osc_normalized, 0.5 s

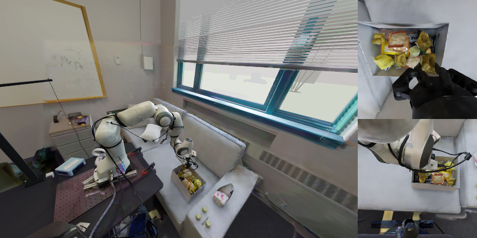R 531 -201 143, -3 -1 -100, 10 100 -1, 44. Camera -73 -677 1075, 62 64 -45, 74 -67 6

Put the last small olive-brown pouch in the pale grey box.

[-0.004, 0.000, -0.095, -0.004, -0.005, -0.001, 0.61]
